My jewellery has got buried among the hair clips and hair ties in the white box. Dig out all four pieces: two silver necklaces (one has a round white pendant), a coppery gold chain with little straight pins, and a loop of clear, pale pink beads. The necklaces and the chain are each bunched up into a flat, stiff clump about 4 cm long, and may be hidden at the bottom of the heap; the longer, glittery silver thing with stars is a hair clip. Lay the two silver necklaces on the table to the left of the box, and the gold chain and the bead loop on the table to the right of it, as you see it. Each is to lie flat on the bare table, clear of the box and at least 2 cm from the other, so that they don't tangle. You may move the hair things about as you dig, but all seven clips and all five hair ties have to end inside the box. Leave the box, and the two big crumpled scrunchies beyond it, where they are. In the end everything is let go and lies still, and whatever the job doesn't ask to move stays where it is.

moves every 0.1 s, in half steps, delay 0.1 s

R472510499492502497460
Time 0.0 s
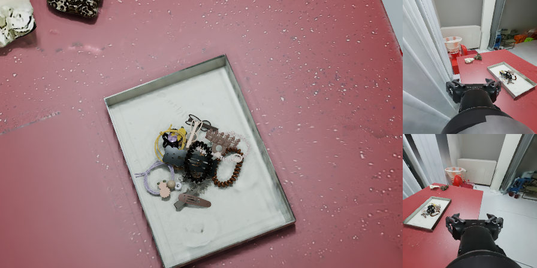C572 R592703324463559572588497548102e620662181 L424703282501558581600502497102e459653138

R444522500485504494460
R422516502485502496460
R442506502490500499460e650410562
R440526486483498492469e667396607
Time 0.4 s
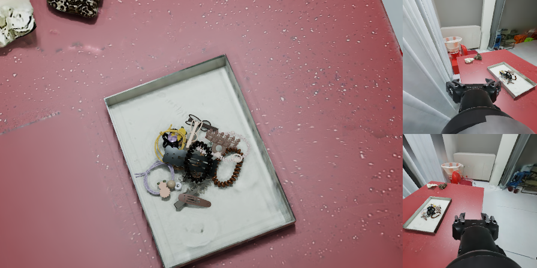C572 R584706325468565569590499543054e630660188 L424703282501558581600502497102e459653138

R430530489481500490482
R418528489479498492494
R443514494487496495500e560478626
R447512498489498495500
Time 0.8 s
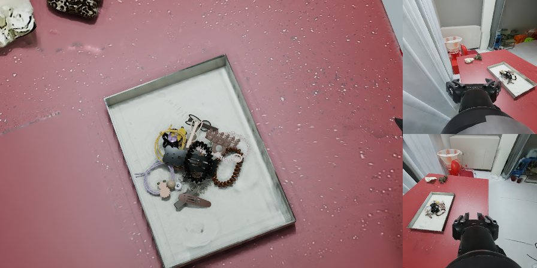C572 R572712324473576560591501541030e655648215 L424703282501558581600502497102e459653138

R437522497485502494500
R423518498485500494500e499540657
R448510502489500495500e494526609
R452510501489500495500
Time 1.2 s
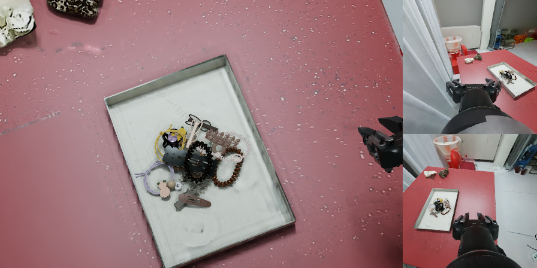C572 R560716322477583551592501539030e656653240 L424703282501558581600502497102e459653138

R441520494485504494500
R425522494483502496500e434576598
R445512498490500499500
R449512495490502497500
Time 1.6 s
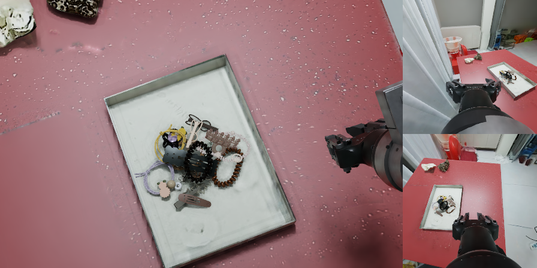C572 R550721320482589542593502537030e647665258 L424703282501558581600502497102e459653138

R442522482483506494500e432548574
R426524482483504496500e450476650
R453514495489502495500
R468514498491500491500
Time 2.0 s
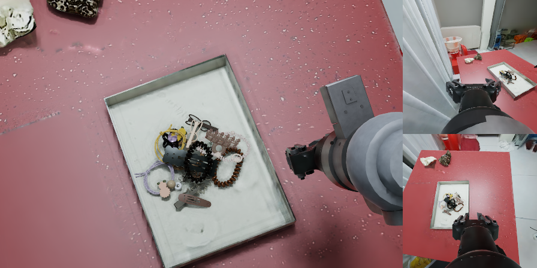C572 R538725316486594532594503533030e636668277 L424703282501558581600502497102e459653138

R450522481485504494500
R442522480485502492500
R461516490491502493500e445458582
R461514492491502495500
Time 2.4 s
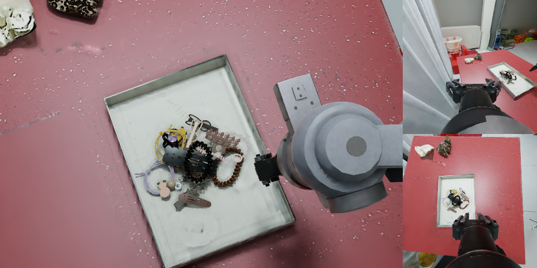C572 R528729311491597521595502530030e625659299 L424703282501558581600502497102e459653138

R449522475485504494500
R441522472483504494500e418482559
R458516486489502495500e440478545
R469514493493502495500
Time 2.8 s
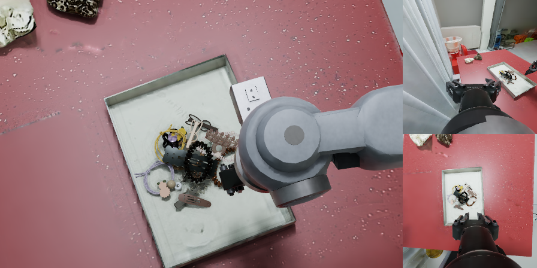C572 R518733306495599511596502527030e612656309 L424703282501558581600502497102e459653138

R470514487491502495500
R468512485492502497500e455482527
R475510489494504497500e461470530
R484506498496502496500
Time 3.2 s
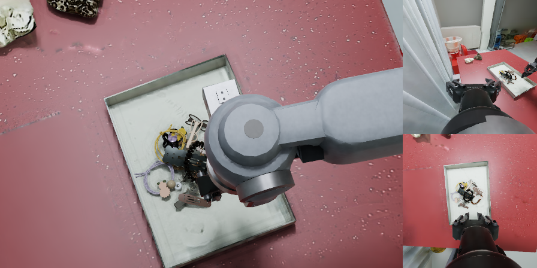C572 R512736303498600504597501525030e603653315 L424703282501558581600502497102e459653138

R486506498
R488506497498500498500e476470521
R487506495e475460525
R492502503500500498500
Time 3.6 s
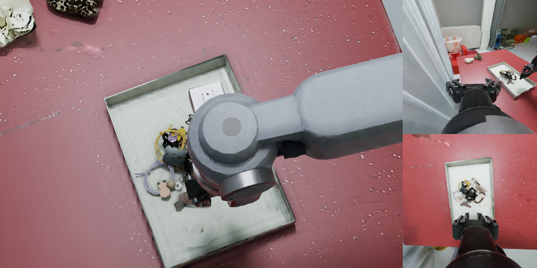C572 R509737301499600502597501525030e598650318 L424703282501558581600502497102e459653138

R494504499
R492504497496502498500e481478514
R492504497e482472516
R497500506
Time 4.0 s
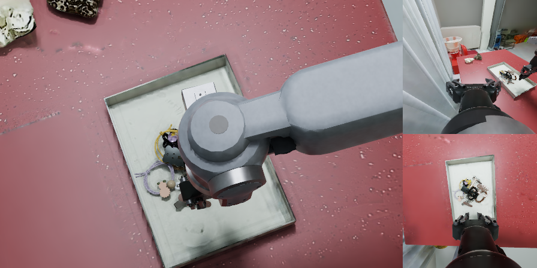C572 R507738300500600499597500524030e595646320 L424703282501558581600502497102e459653138

hold
hold
hold
R493502511500484500508
R486504520500470500508
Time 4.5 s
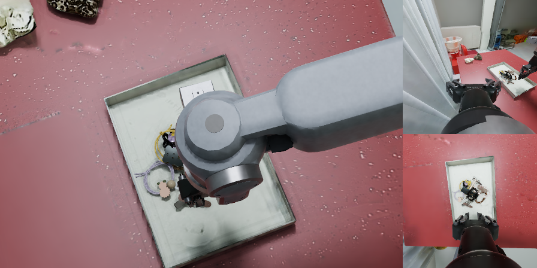C572 R507738301500600499596500526031e594644321 L424703282501558581600502497102e459653138

R483504528502468500506
R483504530502468500500
R485506530502466500500e477470513
R485506530502466500500e475466515
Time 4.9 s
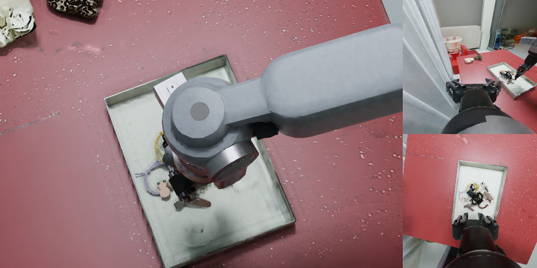C572 R504739305500600499587501549037e590641323 L424703282501558581600502497102e459653138

R487504532502468500500
R485504530502468500500
R485506530502466500500
R483506528500466500500e467464512
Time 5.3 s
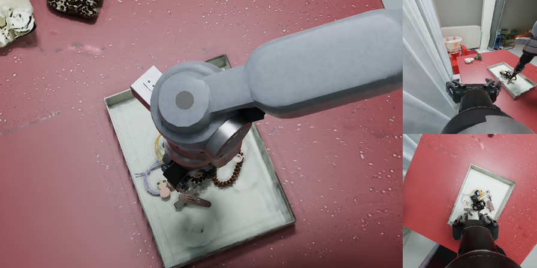C572 R500739310500600500572501570037e585635325 L424703282501558581600502497102e459653138

R485506528500468498500e444412520
R488504536504466498500
R492502539506468497500
R500502536506474497500
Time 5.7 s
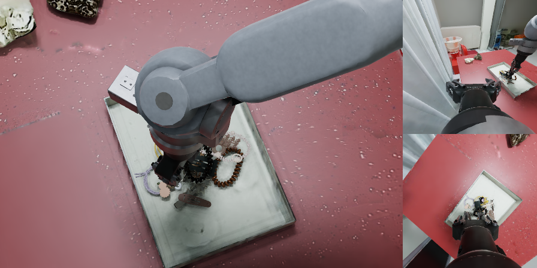C572 R496741313499600497552503585037e574619328 L424703282501558581600502497102e459653138

R499502530506480497500
R502502518504488498500
R498500514502490498500
R497502512500488498500
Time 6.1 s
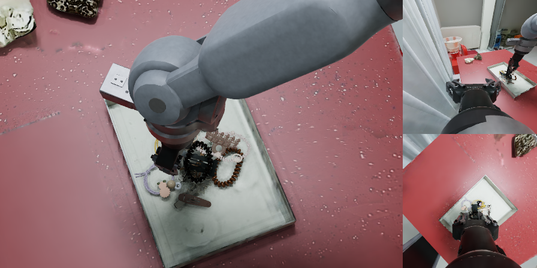C572 R495741318500600499541501591037e564607326 L424703282501558581600502497102e459653138

R496500517502486500500
R498502516502486500500
R496502515502488500500
R497500510502492498500
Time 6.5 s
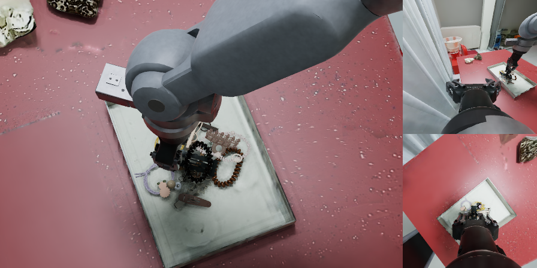C572 R494742320499600500531500595037e559602325 L424703282501558581600502497102e459653138

R500500504
hold
hold
hold
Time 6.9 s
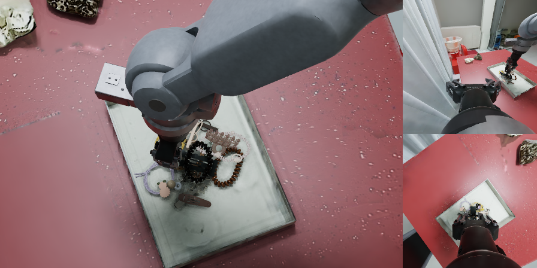C572 R494742320499600500530500595037e558603325 L424703282501558581600502497102e459653138

R500518502500498498500
R498536504
R500538500
R500530500
R498520500
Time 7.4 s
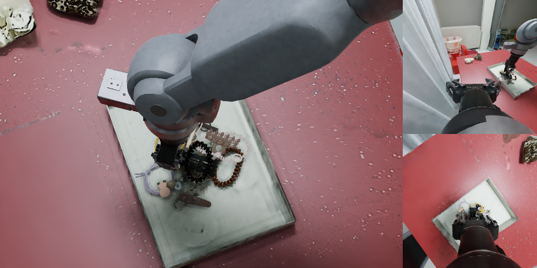C572 R494747321499600501530500596037e558607325 L424703282501558581600502497102e459653138

R500514498
R498508498500500498494
R498504498500500498494
R498500498500500500488
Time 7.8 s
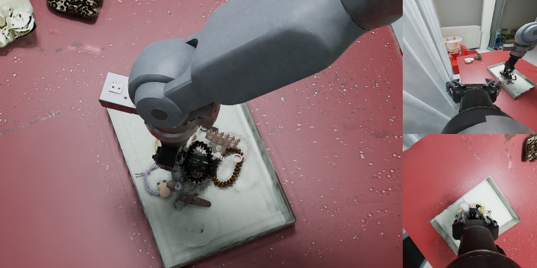C572 R494750321499600501530500595035e558610325 L424703282501558581600502497102e459653138

R498500500500500498488
R498500498500500500488
R498500498498500500488
R500500498498500498494
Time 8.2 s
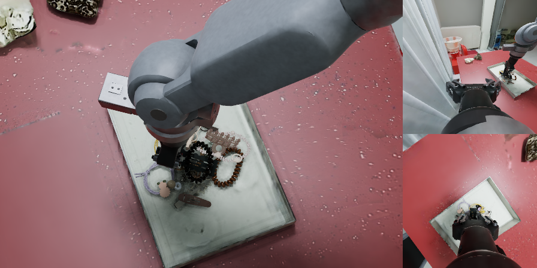C572 R494750321499600500530500595026e558610325 L424703282501558581600502497102e459653138

R500500502500500498494
R504490496500500498494
R505478487500500498504
R514482462
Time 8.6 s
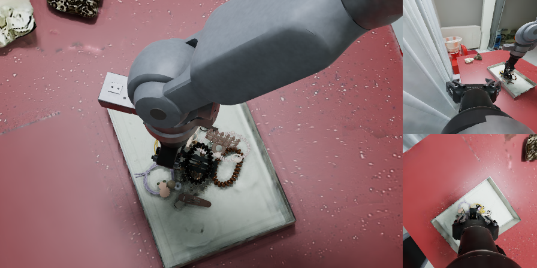C572 R494748321500600500530500595026e558609325 L424703282501558581600502497102e459653138

R521492437
R518498448
R517498450
R520498443
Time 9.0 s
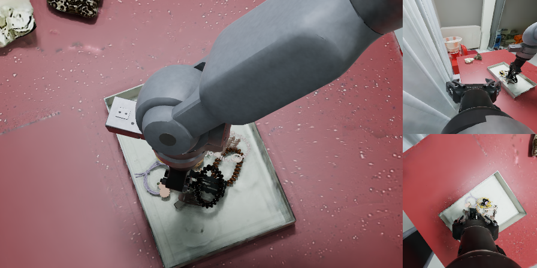C572 R497747312500600501530499595026e559607326 L424703282501558581600502497102e459653138

R516500448e523516506
R515508456e523530508
R515518452
R510520461
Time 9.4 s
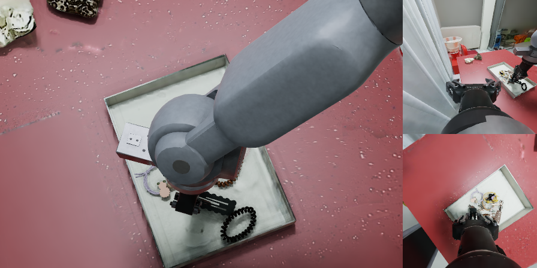C572 R501748303500600501530499595026e562610326 L424703282501558581600502497102e459653138

R506520483
R500512498500500500514e510522503
R500506500500500500511e512516503
R498500498498500502508
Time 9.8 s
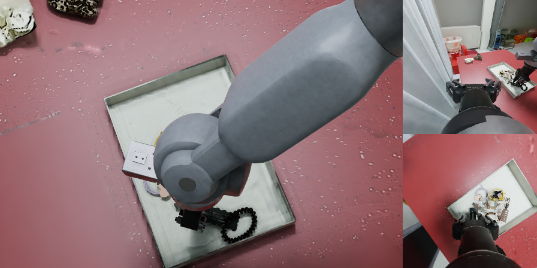C572 R502751299501600501529499596032e562614327 L424703282501558581600502497102e459653138

hold
hold
hold
hold
R503472508500500500514
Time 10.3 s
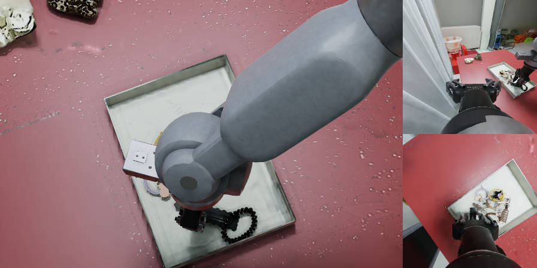C572 R502751300500600500530500596036e564614327 L424703282501558581600502497102e459653138

R506444515500500500514
R513452543500500502509
R521474560
R522488558
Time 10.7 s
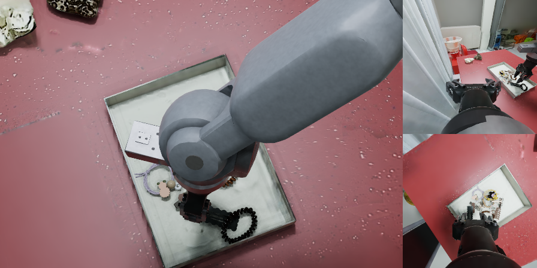C572 R504743304499600499529501596049e568608327 L424703282501558581600502497102e459653138

R521494560
R523498560e506470497
R523498562e496464496
R515498543
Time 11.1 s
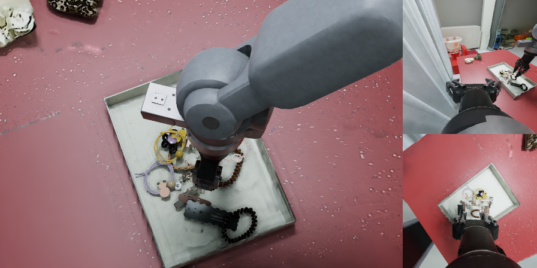C572 R508742315499600499529501596049e573604327 L424703282501558581600502497102e459653138

R509500531
R511500529e487478495
R514498535e485472494
R511498531
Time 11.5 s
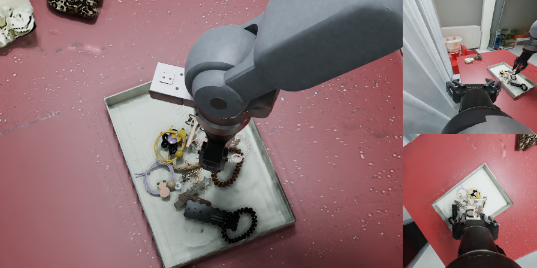C572 R510742321499600499529501596049e572600327 L424703282501558581600502497102e459653138

R507500523
R506500519
R506500517e485484496
R506500515e481480494
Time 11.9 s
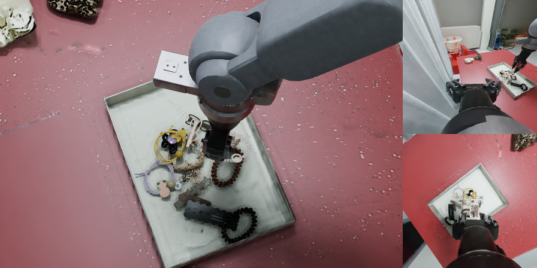C572 R511742324499600499529501596049e571598326 L424703282501558581600502497102e459653138

R506498517
R506500517
R504500514
R505500508
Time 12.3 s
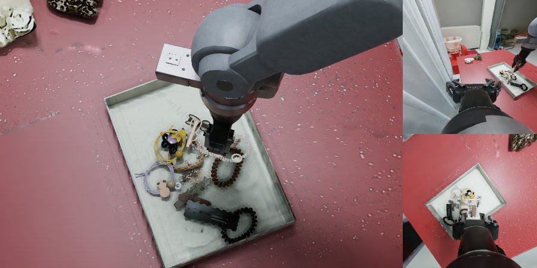C572 R512742327499600500529501596049e569596326 L424703282501558581600502497102e459653138

R503500506e492494497
R503500506e492494497
hold
hold
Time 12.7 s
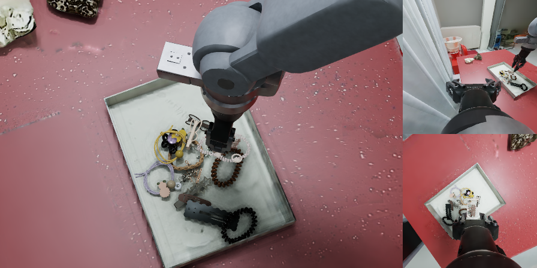C572 R512742327499600500529500596049e569595326 L424703282501558581600502497102e459653138

hold
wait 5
R500506500500500498494
R502510500500498498494
R504514498500496500494
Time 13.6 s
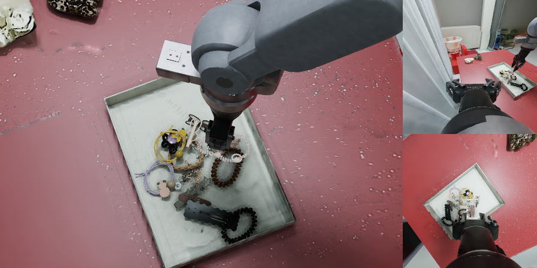C572 R512742328500600500529500596046e568595325 L424703282501558581600502497102e459653138

R504516500
R504516498
R504514500500496498500
R502516500
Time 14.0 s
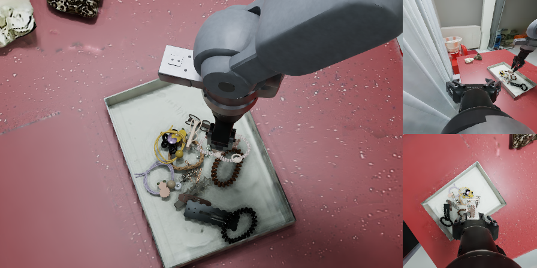C572 R513745328500600500528500596042e568597326 L424703282501558581600502497102e459653138

R500518500
R502520498
R502520498
R502512498500500500494
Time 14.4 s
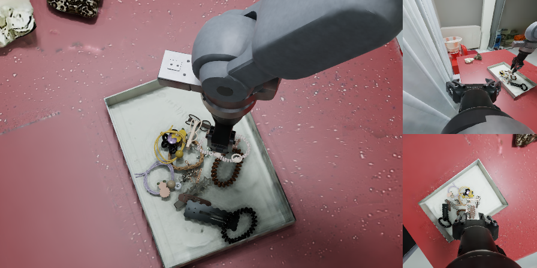C572 R513748328500600500526500596042e566600326 L424703282501558581600502497102e459653138

R500504500500500500494
R500502500500500500488
R500502500500500500488
R500502498500500500488
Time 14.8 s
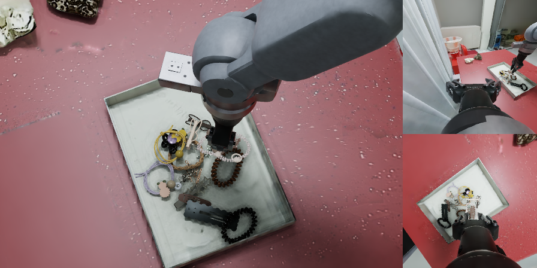C572 R513749328500600500527500596032e566600326 L424703282501558581600502497102e459653138

R500502498500500500488
R500500498500500500488
R500500498500500500488
R500500498500500500488
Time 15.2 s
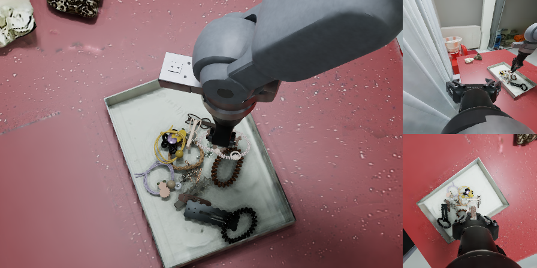C572 R513749328500600500527499596021e566601326 L424703282501558581600502497102e459653138

R500500498500500500494
R500500498500500500494
R500490498500500500494
R500482498500500500504
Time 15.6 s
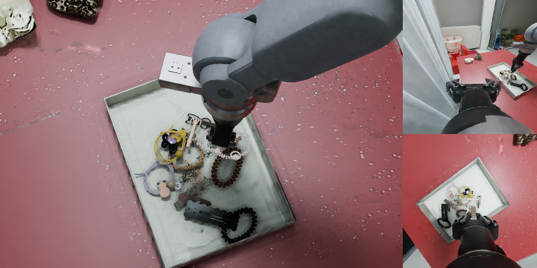C572 R513749328500600500527500596021e566600326 L424703282501558581600502497102e459653138

R500452502
R500426504
R499448506
R500482502
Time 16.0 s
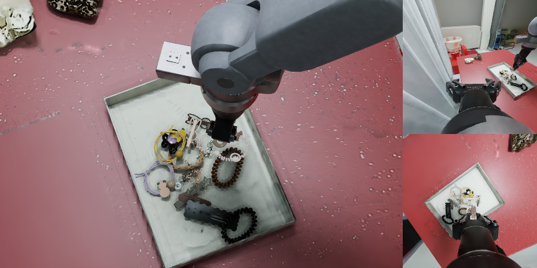C572 R513739328500600500527499596021e568594325 L424703282501558581600502497102e459653138

R504500498
hold
R502500504
R502500504
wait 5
R493500529
R486500558
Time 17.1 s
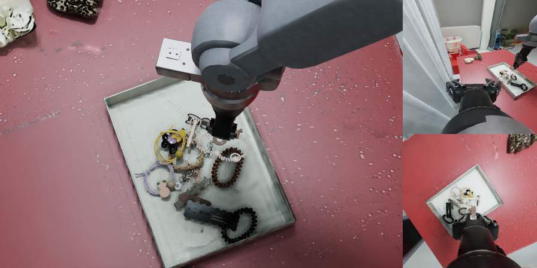C572 R513738328500600500527500596021e568592325 L424703282501558581600502497102e459653138

R486500560
R486506558
R483512562
R486510552
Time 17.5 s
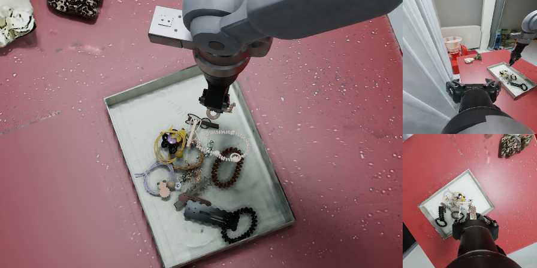C572 R510739340500600500526500596021e567595325 L424703282501558581600502497102e459653138

R490530539
R493554531
R496552517
R496538504
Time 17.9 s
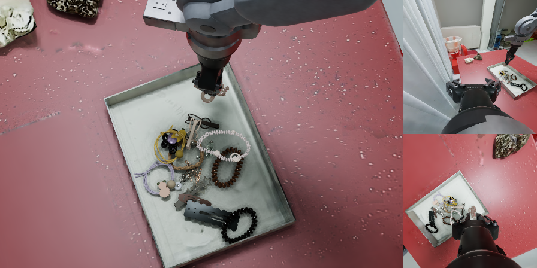C572 R509746348500600500527499596021e563601326 L424703282501558581600502497102e459653138

R496518498498498502519
R498508498498498500519
R498502502500500500514
hold
